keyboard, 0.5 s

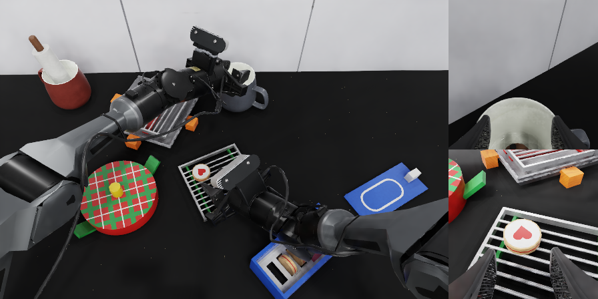R -17 587 321, -62 45 64, 72 0 70, 40. L 24 521 556, 59 42 69, 77 -6 -63, 47. Camera 628, 0 83 56, 100 0 0

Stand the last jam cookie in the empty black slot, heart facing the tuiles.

R> f1
